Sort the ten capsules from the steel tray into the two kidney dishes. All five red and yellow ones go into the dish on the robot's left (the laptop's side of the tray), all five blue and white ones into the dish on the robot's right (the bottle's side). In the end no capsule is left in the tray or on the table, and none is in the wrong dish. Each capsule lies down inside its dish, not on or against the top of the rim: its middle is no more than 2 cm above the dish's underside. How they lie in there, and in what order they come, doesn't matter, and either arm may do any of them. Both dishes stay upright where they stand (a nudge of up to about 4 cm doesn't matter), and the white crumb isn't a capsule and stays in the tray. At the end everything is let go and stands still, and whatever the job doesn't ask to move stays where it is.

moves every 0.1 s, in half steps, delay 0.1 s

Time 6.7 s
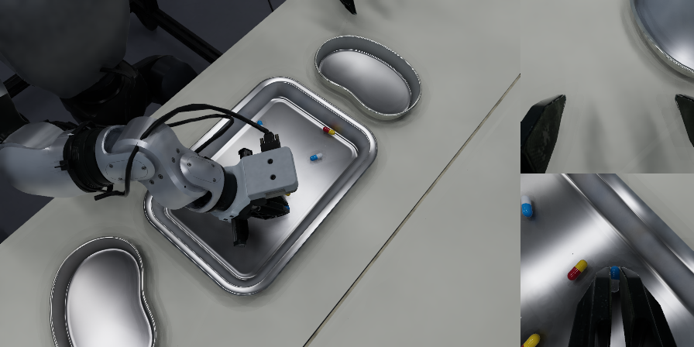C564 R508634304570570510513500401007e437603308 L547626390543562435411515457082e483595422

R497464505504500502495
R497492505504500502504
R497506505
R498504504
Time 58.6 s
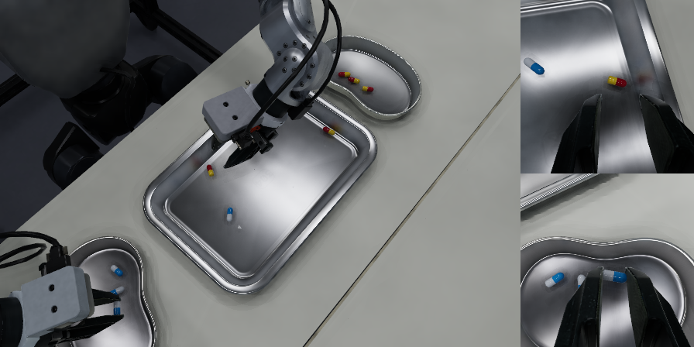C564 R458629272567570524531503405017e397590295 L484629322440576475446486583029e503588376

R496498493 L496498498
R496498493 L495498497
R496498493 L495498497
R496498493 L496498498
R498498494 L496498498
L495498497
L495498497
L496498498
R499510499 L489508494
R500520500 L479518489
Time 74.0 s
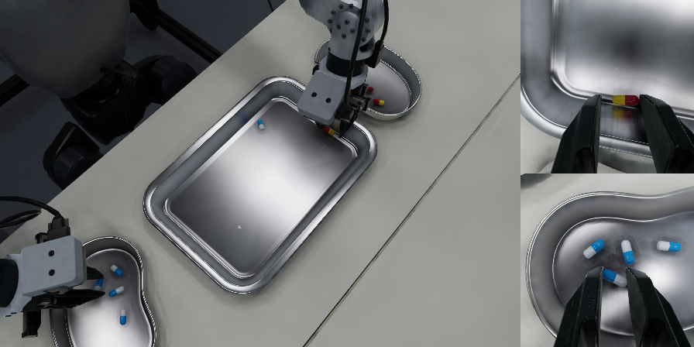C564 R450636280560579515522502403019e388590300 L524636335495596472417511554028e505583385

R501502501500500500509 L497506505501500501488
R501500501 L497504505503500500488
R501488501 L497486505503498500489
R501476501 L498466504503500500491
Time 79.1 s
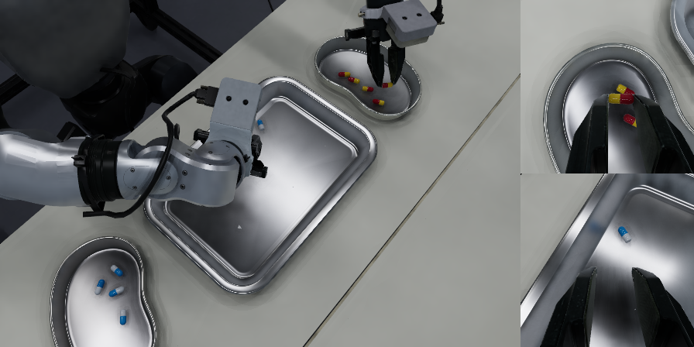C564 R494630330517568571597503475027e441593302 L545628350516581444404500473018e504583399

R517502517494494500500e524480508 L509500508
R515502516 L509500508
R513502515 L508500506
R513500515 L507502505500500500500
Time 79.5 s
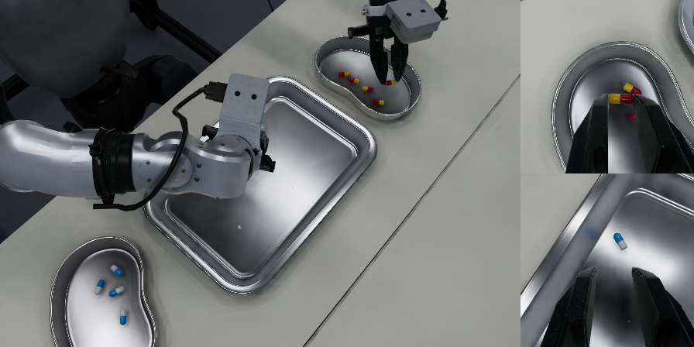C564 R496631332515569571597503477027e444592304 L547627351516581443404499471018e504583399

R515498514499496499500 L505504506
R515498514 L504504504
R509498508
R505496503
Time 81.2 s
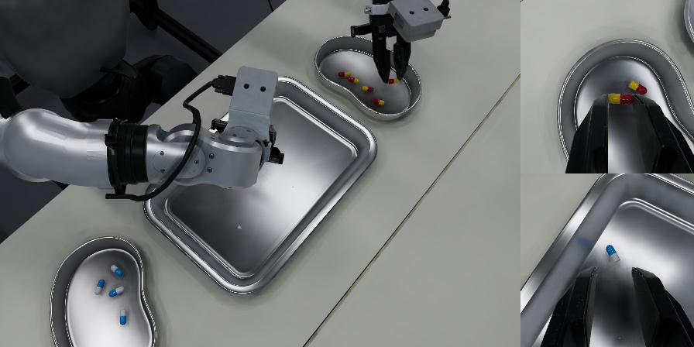C564 R499631335514570570598502479027e447591307 L548628351516581443404499471018e504583398

R505514512489480491500 L501528501
R502518509486480491500 L501532504
R501518504488482492500 L502530506
R501518504489484494500 L502526506
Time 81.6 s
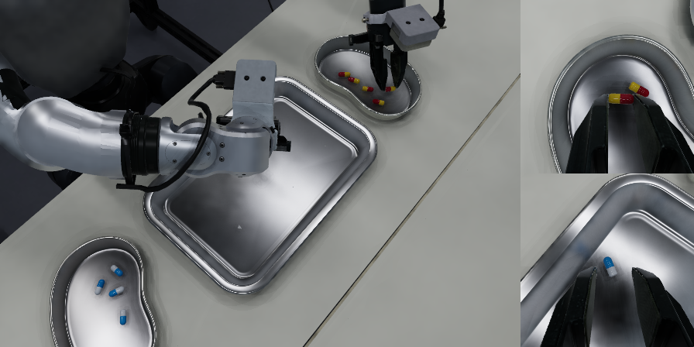C564 R500633338510572569599495490027e449590309 L548632351516580442404498472018e503585397

R501518504490488495500 L501518504
R500518503492488497500 L500514506
R500516500493492498500 L500510506503498500514
R500514497 L500506506503498500514
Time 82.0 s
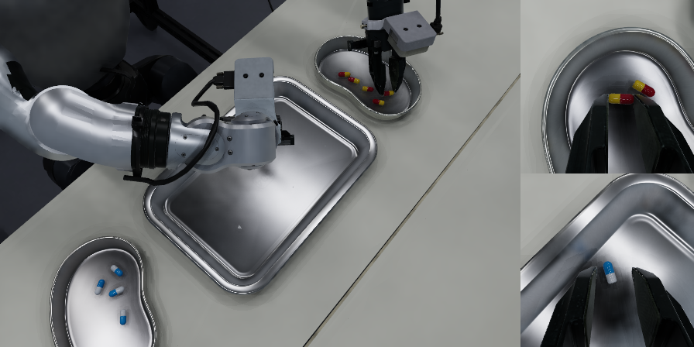C564 R501635340507574567600492499027e451590312 L548634351516580442404499471020e503587397

R499514496 L500504506501498501509
R499512496 L500502503
R499510496 L500486503
R499508496 L500470503
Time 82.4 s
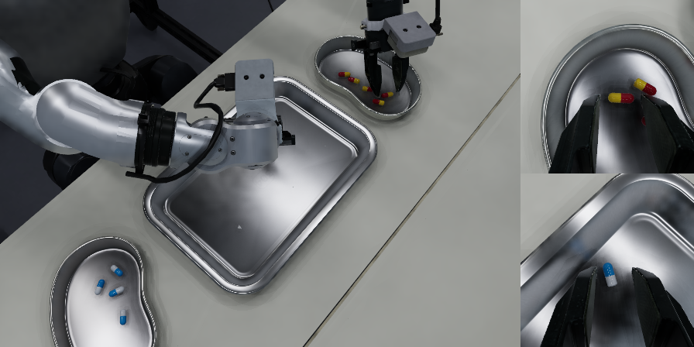C564 R501636340507575566600491500027e452590314 L548634351516581443404499471031e503586397

R497508497 L497448505500500500516
R497510497 L495434510500500500516
R497508497497500500494 L492432515499500501540
R496508496499500501494 L488438516497500503537
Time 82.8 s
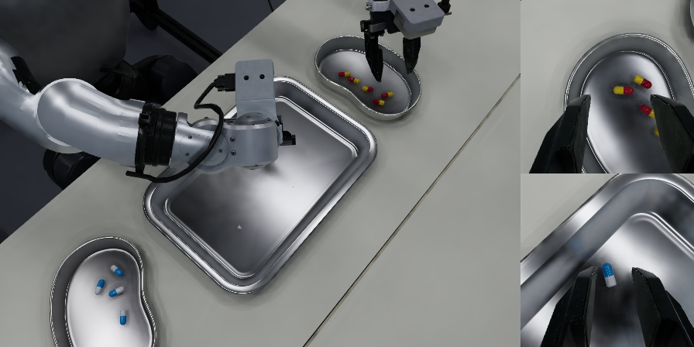C564 R501637340507575566600491500026e452590314 L548626353518581445404501470052e504582399

R496506496499502501488 L488454516497500503523
R496506496497502503488 L489464512497500503506
R497488497497500503490 L494480505
R497472497499500501493 L497490503
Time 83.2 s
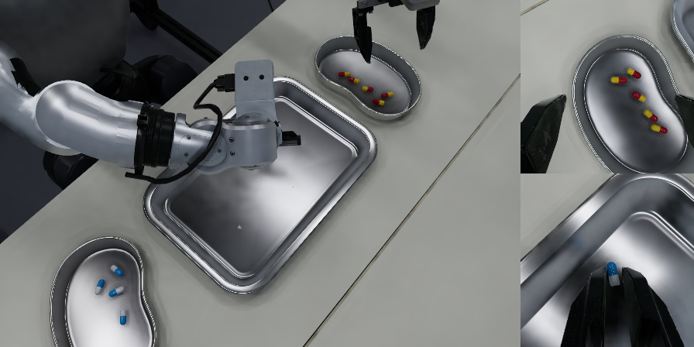C564 R501636340508575566600491499010e452590313 L547619356517582445404500471081e503578403

R496472498499500501495 L499494499
R497472503501500501495e497482481 L499494499
R498474504501500501495e501478486 L500494500
R499478501501500501495 L499494499
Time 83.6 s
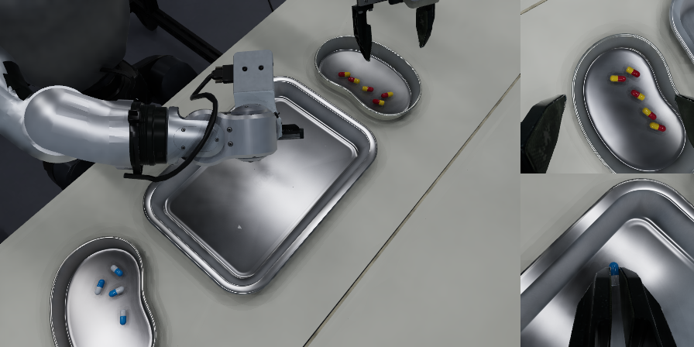C564 R501632339507576565600491500006e451588310 L547618356517582445404500471081e503578403

R497482503501500501504 L500494500
R500482500 L500494500
R499482499 L500494500
R499486499 L500494500
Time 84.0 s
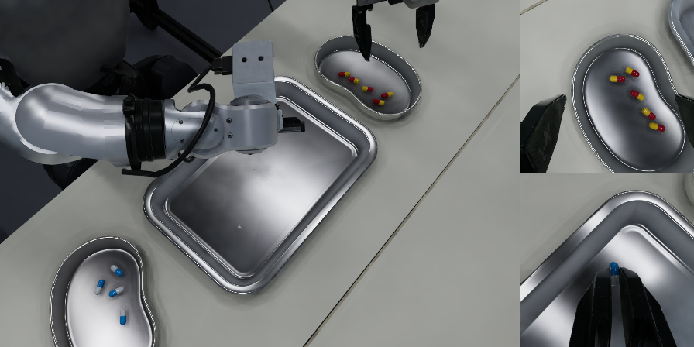C564 R501628340507576565600491500006e451586309 L547618356517582445404500471081e503578403

R499496499 L500494500
R501504499 L500494500
L500494500
L500496500
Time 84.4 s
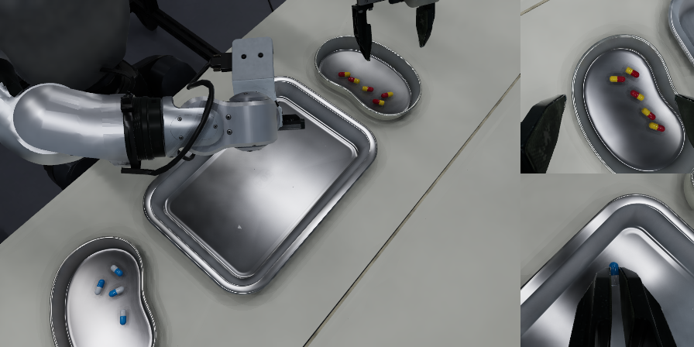C564 R501627340507576565600491500006e451585308 L547618356517581444404500471081e503578403

hold
hold
hold
hold
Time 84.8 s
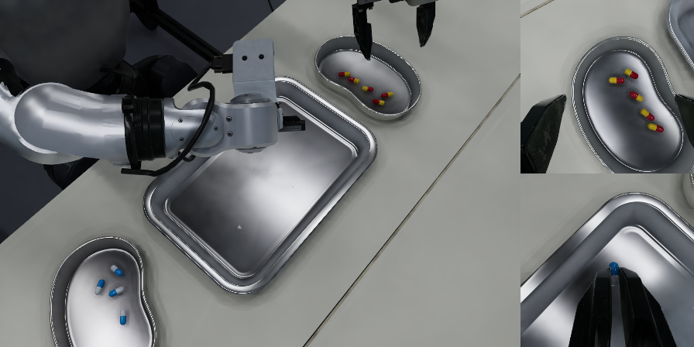C564 R501628340507576565600491500006e451586308 L547617356517581444404499470081e503577403

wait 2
R487498488499504501500
R476500476499508501500
R460498464497512503500
R453496459498512504500
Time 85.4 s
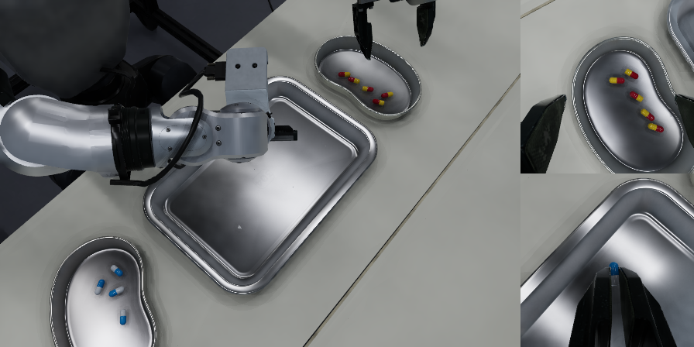C564 R498628335509576564600492496006e447586304 L547617356517581444404499470081e503577403

R447494456498514504500
R447492459498514504500
R449492457497516503500
R450492459497516503500
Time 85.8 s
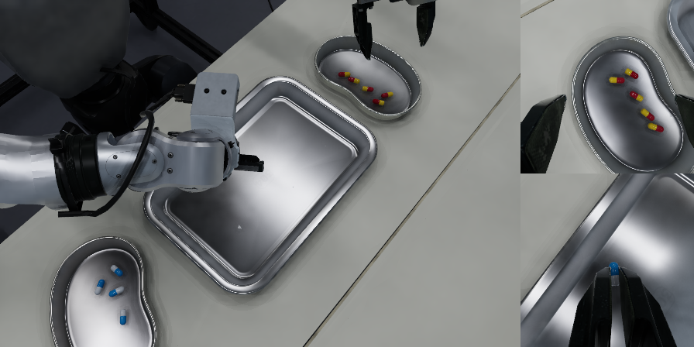C564 R488629326512579561599496486006e436586296 L547617356517581444405499470081e503577403

R450492456497516503500
R449492454497516503500
R450492453499516501500
R449492452499516501500
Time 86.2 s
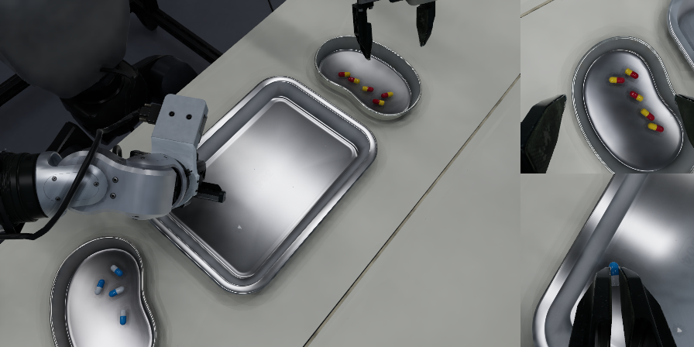C564 R478628316515581557597499476006e425583291 L547617356517581444405499470081e503577403

R451492450499516501500
R451492450497516503500
R451494450497516503500
R451494450497516503500
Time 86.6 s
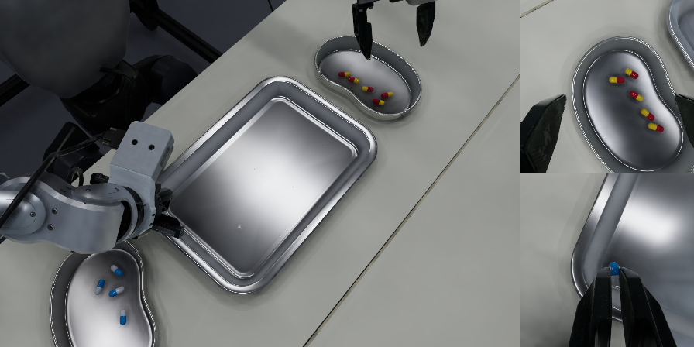C564 R468628306519583553594501465006e414580289 L547617356517581444405499470081e503577403

R449496449497516503500
R449496449497516503500
R449498446497516503500
R448498445497518503500
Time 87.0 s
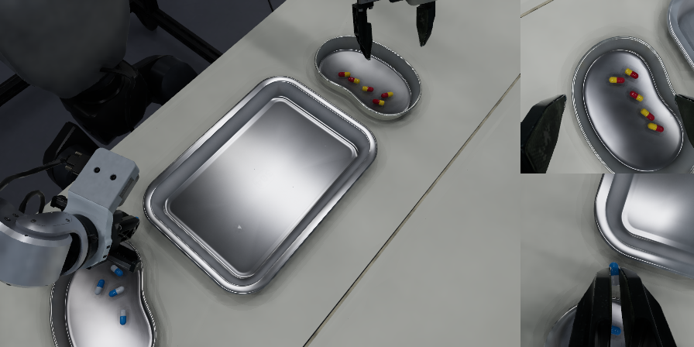C564 R458628297522585549590502457006e406577289 L547617356517581444405499470081e503577403

R456508453499514501500
R464520460499508499500
R474526467
R475528469
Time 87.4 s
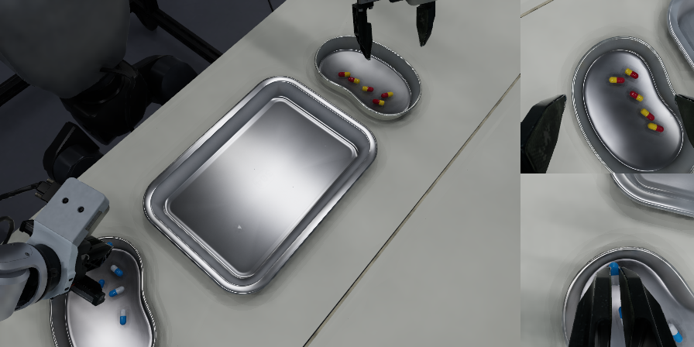C564 R451630290524585547587503451006e401576290 L547617356517581444405499470081e503577403

R483528478
R488526484
R491518490
R492514491
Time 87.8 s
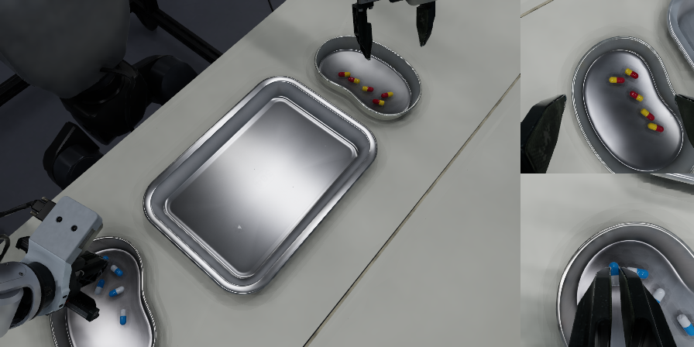C564 R449635288525585547587502451006e402579291 L547617356517581444405499470081e503577403

R492508494
R493506493
R492504494498504504514
R492502494498504504514
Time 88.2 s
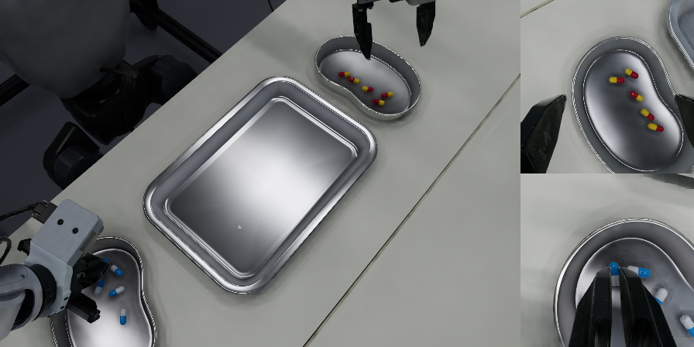C564 R449636287525585547587502451008e402579291 L547617356517581444405499470081e503577403

R493502495498504504509
R495500494
R495484494
R495468494
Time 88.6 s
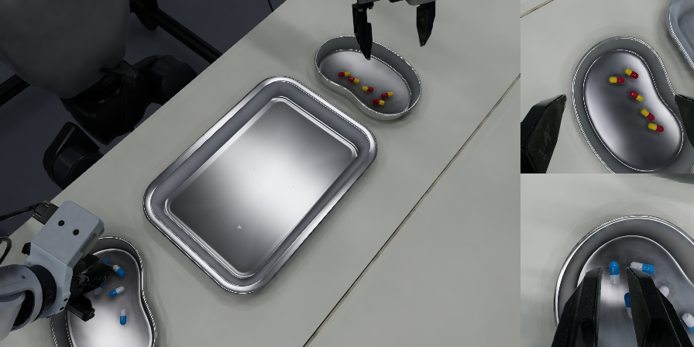C564 R449636287525585546587502450019e402579291 L547617356517581444405499470081e503577403

R492446491499502501519
R494432490501502499519
R490432485501502499540
R488438481501502499540
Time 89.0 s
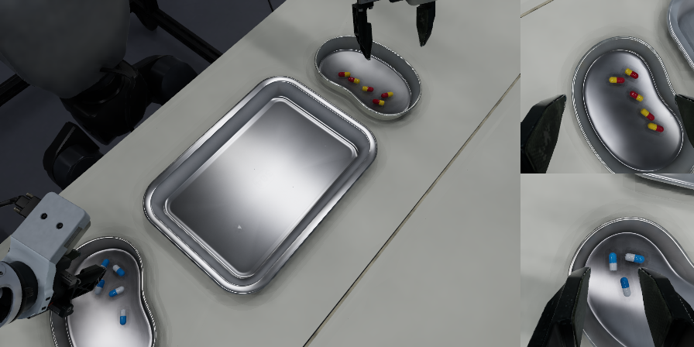C564 R448627285524586546587502451043e400574291 L547617356517581444405499470081e503577403

R487452479501504499531
R488464481501504499513
R491480487
R496488490
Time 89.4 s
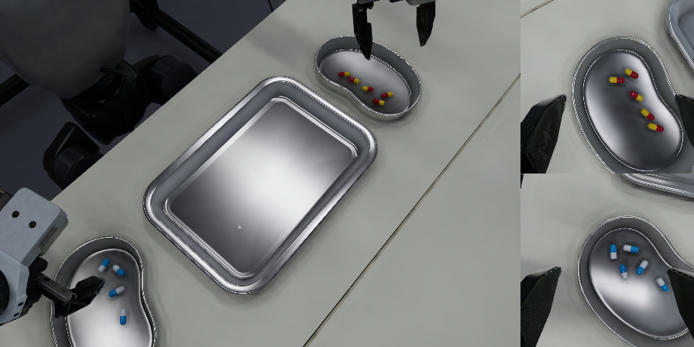C564 R446620283523585547587503451081e399572291 L547617356517581444405499470081e503577403

R496494493
R498494494
R499496496
R498496494
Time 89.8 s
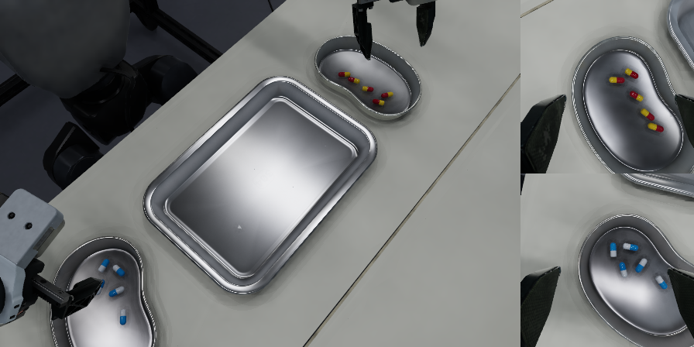C564 R446619283523585547587503451081e399571291 L547617356517581444405499470081e503577403

R498496494
R498496494
R498496494
R498496494
R499496496
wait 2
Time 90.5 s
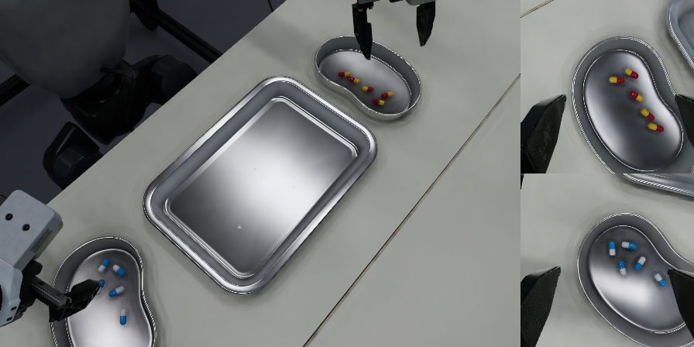C564 R446619282524585546587502450081e399571291 L547617356517581444405499470081e503577403

hold
hold
hold
hold
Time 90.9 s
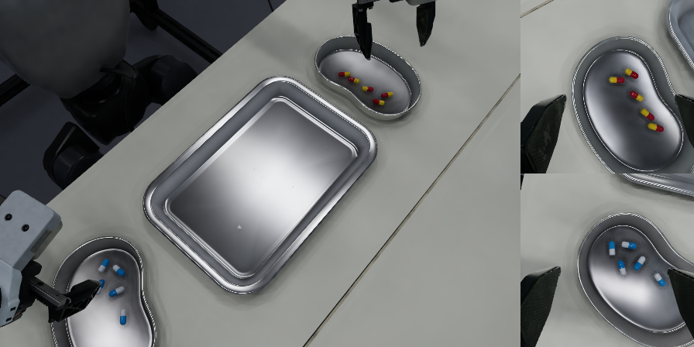C564 R446618282524585546587502450081e399571291 L547617356517581444405499470081e503577403

hold
hold
hold
hold
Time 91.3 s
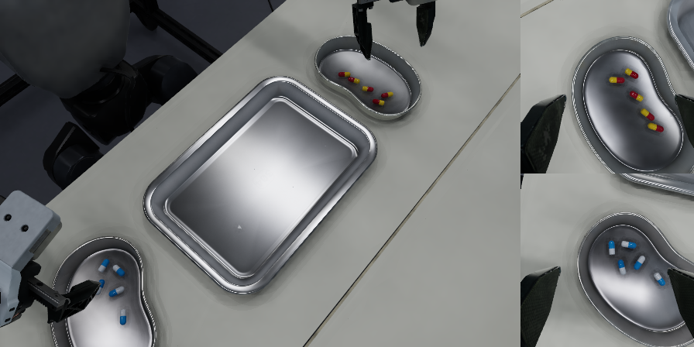C564 R446618282525585546586502450081e399571291 L547617356517581444405499470081e503577403

hold
hold
hold
hold
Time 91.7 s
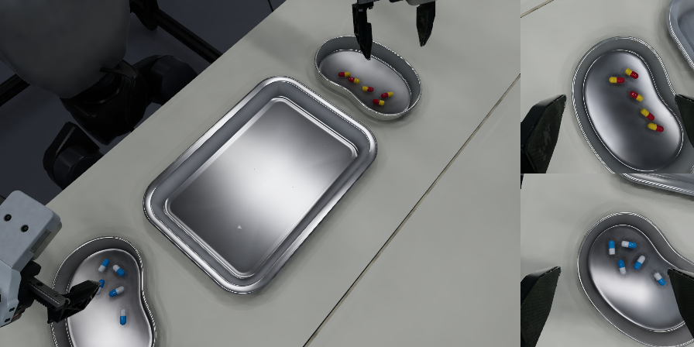C564 R446618282525585546586502450081e399571291 L547617356517581444405499470081e503577403

done
